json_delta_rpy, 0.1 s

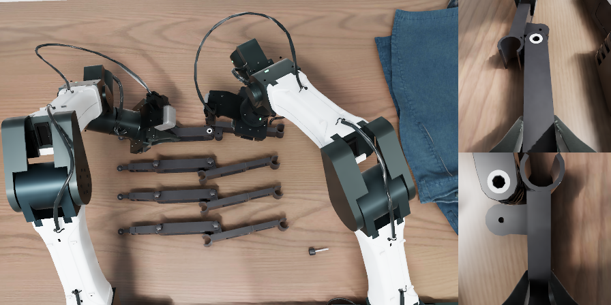R 404 9 24, 4 32 -95, 99 -14 0, 11. L 393 149 25, 1 -81 -59, -100 -2 1, 19. Camera 30 19 907, 34 1 -94, -2 -100 -2

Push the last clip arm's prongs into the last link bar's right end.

{"right": {"position": {"x": -0.3, "y": 0.3, "z": -1.2}, "grip": 0.00}, "left": {"grip": 0.13}}
